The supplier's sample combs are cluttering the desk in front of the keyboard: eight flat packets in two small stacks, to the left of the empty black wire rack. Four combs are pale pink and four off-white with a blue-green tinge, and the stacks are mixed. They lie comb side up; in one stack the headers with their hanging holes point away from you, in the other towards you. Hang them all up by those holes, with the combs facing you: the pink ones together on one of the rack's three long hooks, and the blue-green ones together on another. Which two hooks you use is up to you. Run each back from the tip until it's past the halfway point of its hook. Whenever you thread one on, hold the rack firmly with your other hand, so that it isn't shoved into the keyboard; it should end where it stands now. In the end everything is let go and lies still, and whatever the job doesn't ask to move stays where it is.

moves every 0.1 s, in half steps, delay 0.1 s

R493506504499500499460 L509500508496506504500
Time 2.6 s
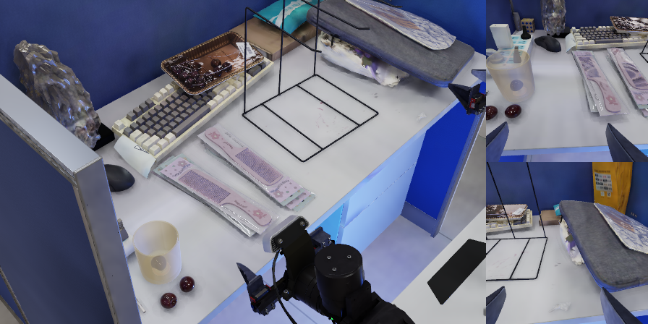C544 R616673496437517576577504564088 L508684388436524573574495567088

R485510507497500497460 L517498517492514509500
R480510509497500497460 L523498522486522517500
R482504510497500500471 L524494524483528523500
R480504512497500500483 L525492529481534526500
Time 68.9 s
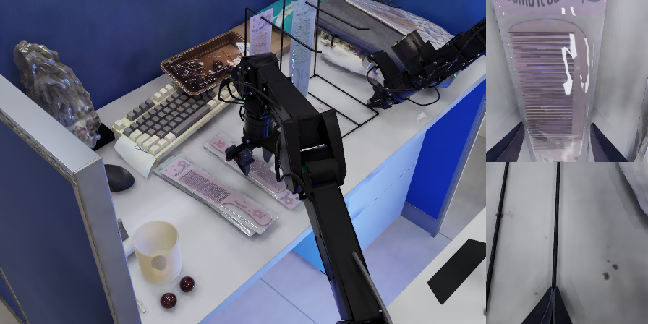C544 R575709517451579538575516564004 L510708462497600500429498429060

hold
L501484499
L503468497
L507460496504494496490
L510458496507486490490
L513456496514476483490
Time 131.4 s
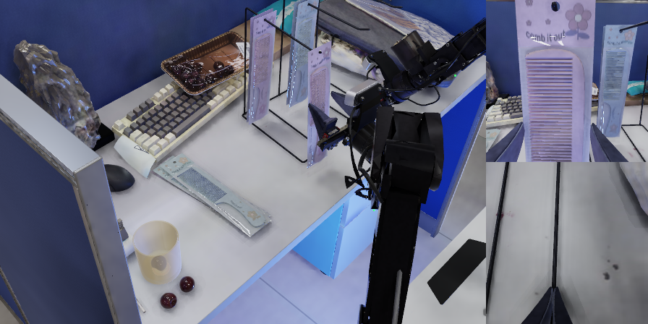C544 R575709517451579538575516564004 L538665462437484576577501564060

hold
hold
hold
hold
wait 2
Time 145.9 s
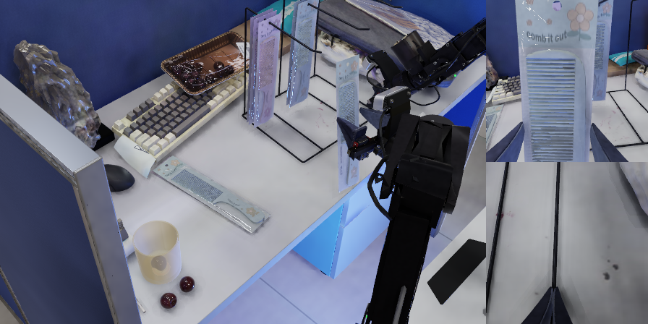C544 R575709517451579538575516564004 L553666455439496579579510561060

L530458523516502512490
L529466525506504506490
L515480522501502501490
L503496520
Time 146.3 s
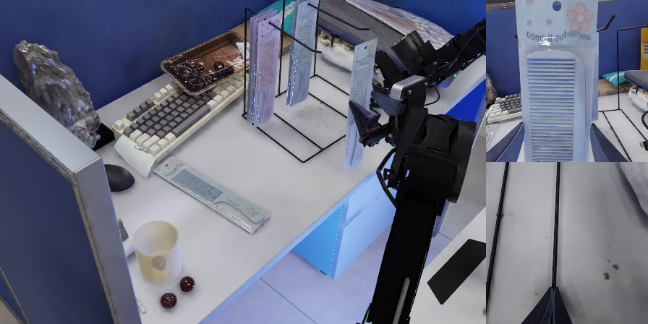C544 R575709517451579538575516564004 L557660459440488579578510561060

L496502518501498501490
L497502514
L500500508
L501496504
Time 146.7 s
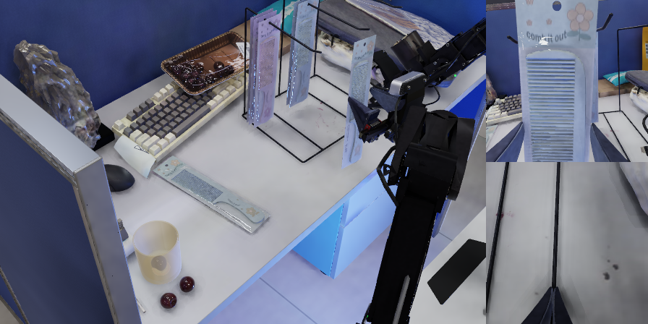C544 R575709517451579538575516564004 L556661461439488578578510562060

L501498504
L501498504
L501498504
hold
hold
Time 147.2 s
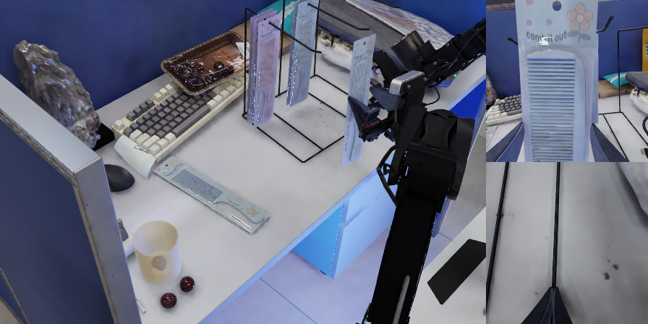C544 R575709517451579538575516564004 L556660461439488578578510562060

hold
hold
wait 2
L519500518501502499490
L535500536504504499490
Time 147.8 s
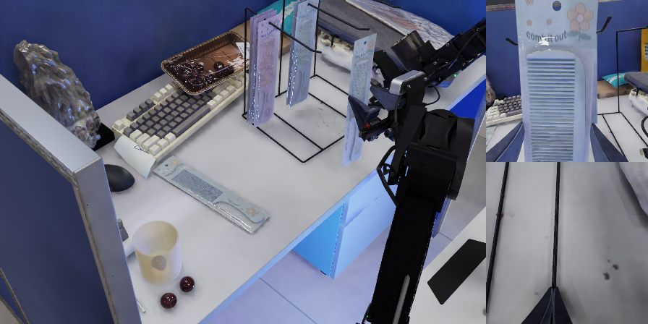C544 R575709517451579538575516564004 L557660463439487578578509562060

L542504543506504497490
L539508543506504497490
L523504528
L512504522503500497490
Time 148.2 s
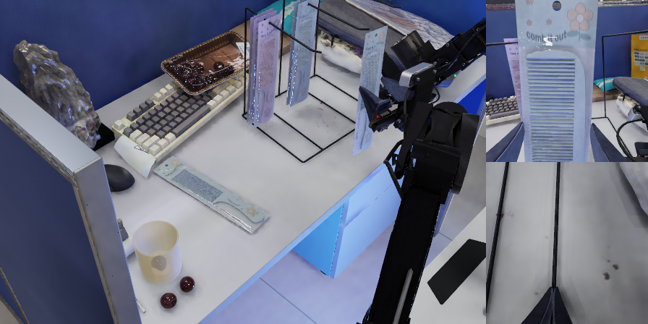C544 R575709517451579538575516564004 L564661470441485579579506560060

L506504525504498499490
L499510527503496497490
L491510521
L490504513
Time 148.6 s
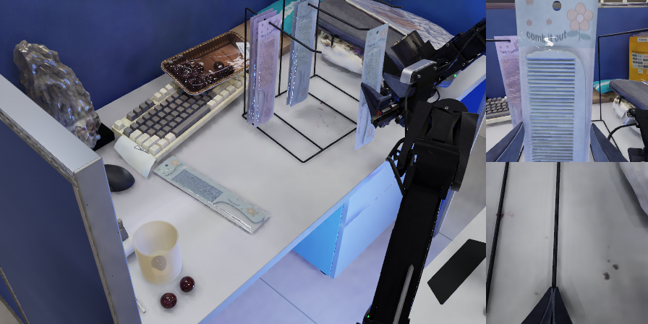C544 R575709517451579538575516564004 L564662475439484578579503562060

L492504511501496499490
L495506511
L495506509
L493504507501496499490
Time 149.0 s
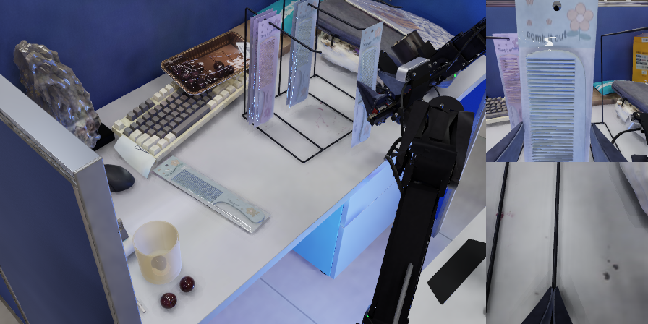C544 R575709517451579538575516564004 L562663477438484577578503563060

L495502509
L492502509
L490502510501496499490
L495502509
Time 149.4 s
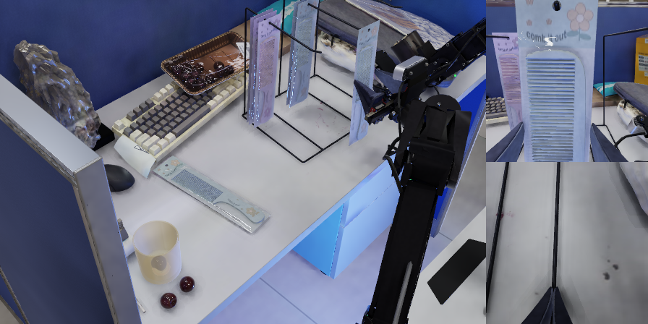C544 R575709517451579538575516564004 L561663479437483576577501564060

L497504503
L499500499
hold
L483510520506498503490
L468520542509498505490
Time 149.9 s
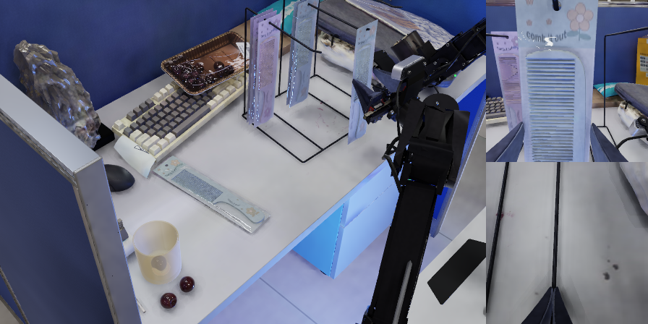C544 R575709517451579538575516564004 L561663480436482575576500565060

L463518550510500510490
L463504547510502510490
L460496547510502507490
L461496552509502505490
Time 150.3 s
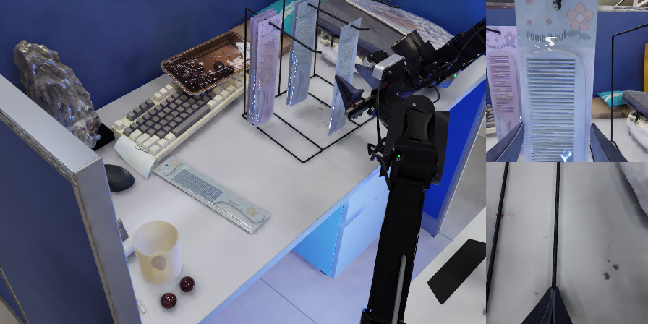C544 R575709517451579538575516564004 L552666490437474573575499566060

L456498555
L457500553
L464500549
L470500543
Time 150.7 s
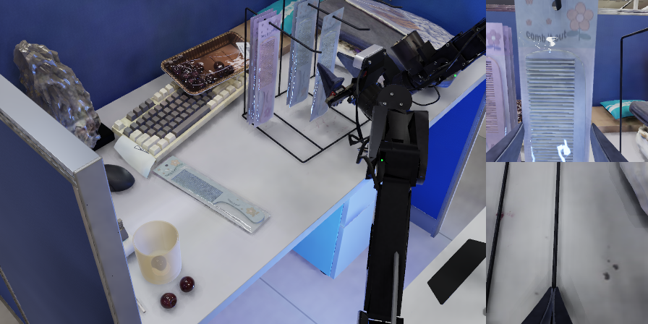C544 R575709517451579538575516564004 L544666499437471572575499566060

L477500536
L488502521
L492502517
L492500517
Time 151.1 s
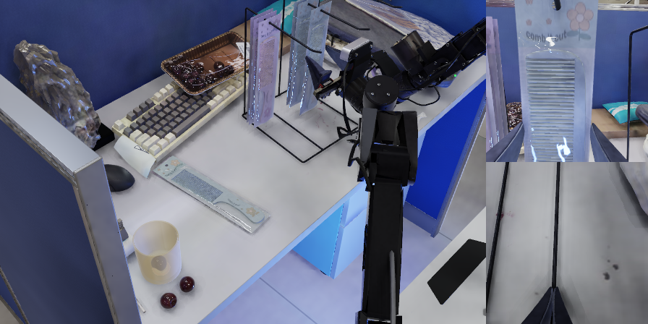C544 R575709517451579538575516564004 L540666504437472572575500566060

L489498517
L489500514
L492500514
L492500514
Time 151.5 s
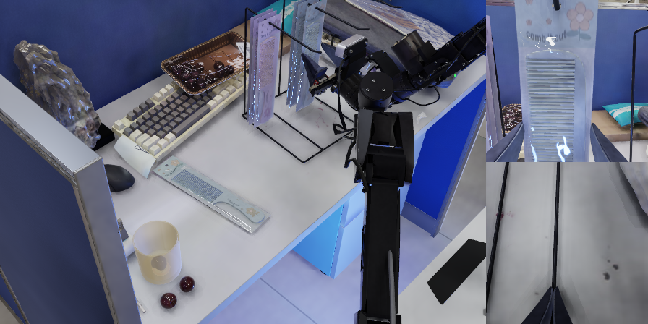C544 R575709517451579538575516564004 L538666507437472572575500566060

L492500514
L495500511
L499500507
hold
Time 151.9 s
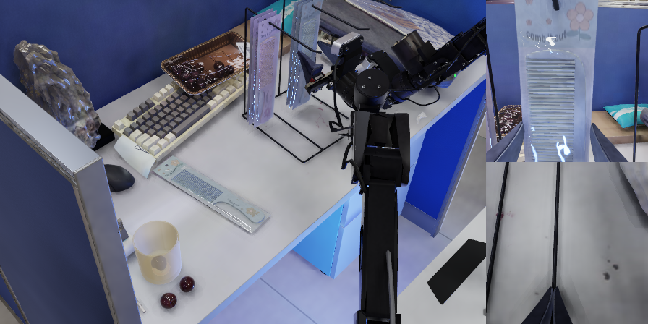C544 R575709517451579538575516564004 L536666509437472572575500566060

hold
hold
hold
hold
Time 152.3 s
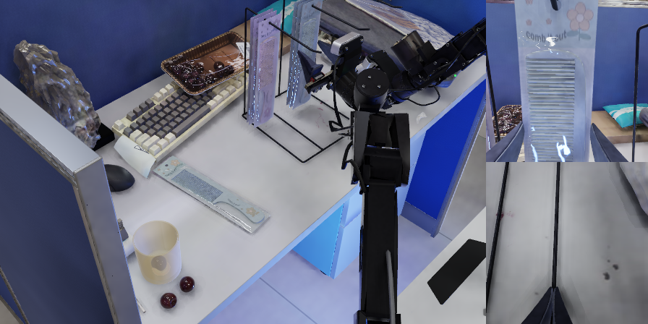C544 R575709517451579538575516564004 L536666509437472573576500565060

hold
L500500500500500500528
L501500499500500500528
L510500487500500500521
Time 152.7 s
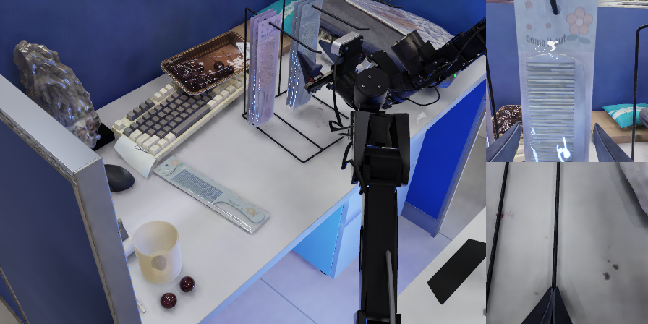C544 R575709517451579538575516564004 L536666509437472573576500565083

L518502478
L515500467
L505494460
L488498455
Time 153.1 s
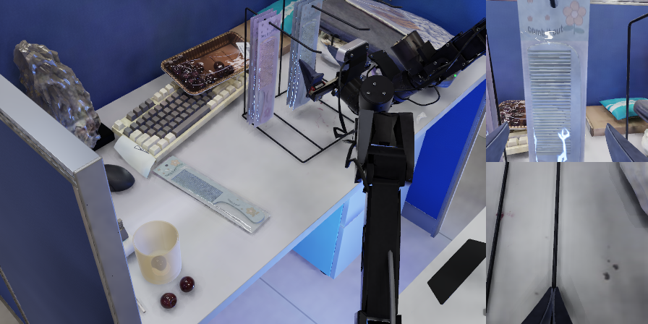C544 R575709517451579538575516564004 L539668504439473574577500564087

L479504452
L468508450496496493500
L462510447490498487500
L455514446481496479500
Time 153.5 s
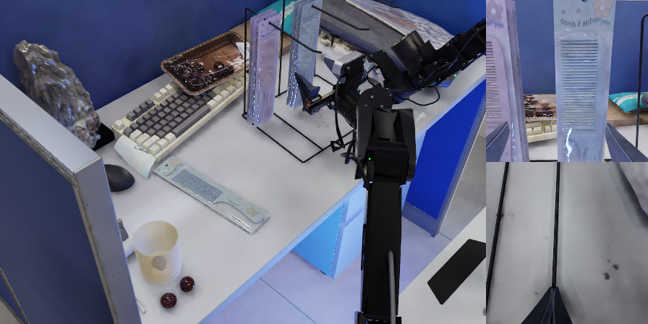C544 R575709517451579538575516564004 L535671495437477575576501565087

L449522446474496472500
L447530446470496468500
L444532446470496468500
L461526463478496479500
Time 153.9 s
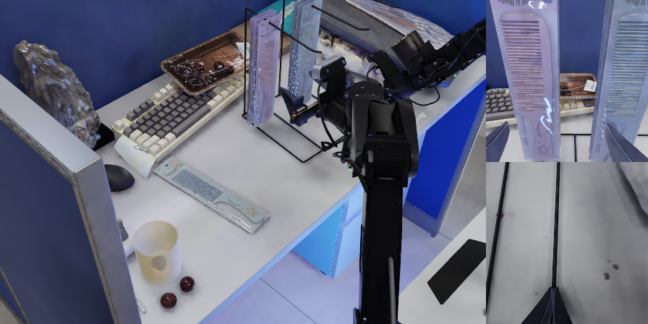C544 R575709517451579538575516564004 L526674485434501575575499566087

L463528464478498479500
L457532456476500476500
L461524460480498481500
L454524458480496481500
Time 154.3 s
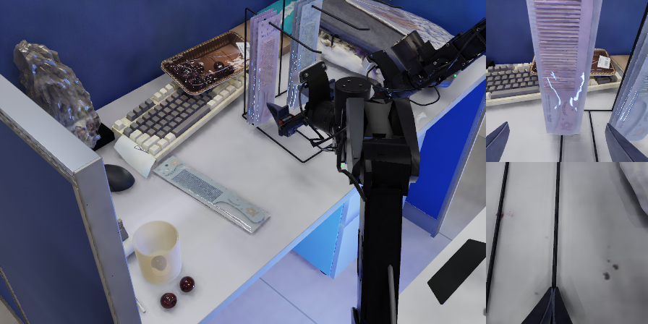C544 R575709517451579538575516564004 L518677479435519574575498567087

L451532453474496478500
L460524461477498481500
L457526458477498481500
L448530453474496478500
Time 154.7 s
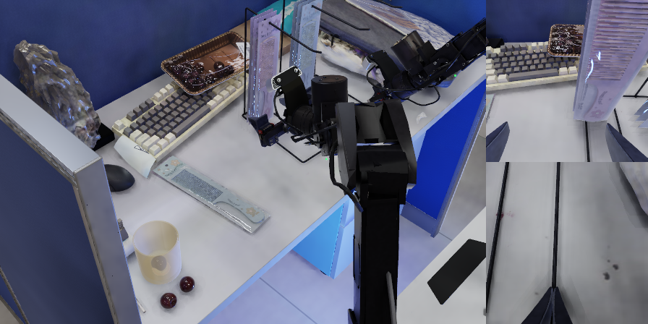C544 R575709517451579538575516564004 L510682472438538569574498567087

L461520463480498481500
L460520461478498479500
L453524457473498476500
L463516464478498482500
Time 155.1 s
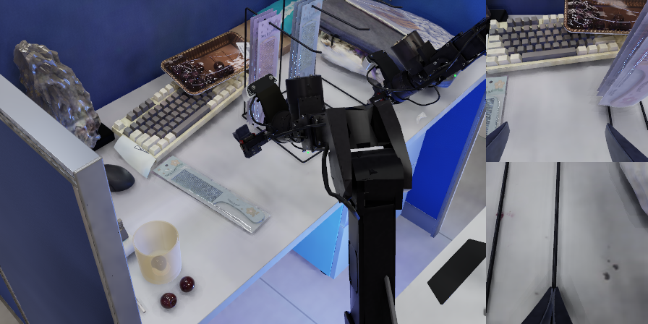C544 R575709517451579538575516564004 L503686466445556562574497568087

L458518460477496481500
L455522457473498476500
L450526454468498472500
L448534450464496471500
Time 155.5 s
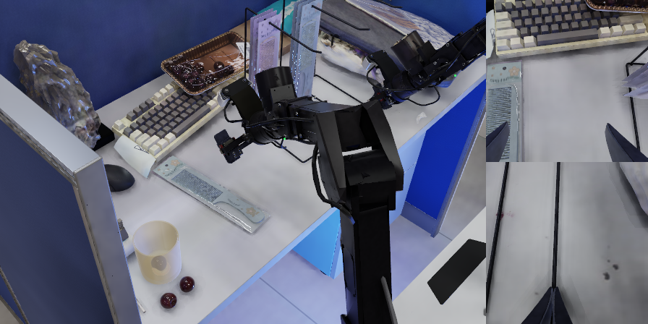C544 R575709517451579538575516564004 L493688460453571552572496570087

L474528464473498482500
L482524469474500481500
L481520473473502479500
L480518472476502482500
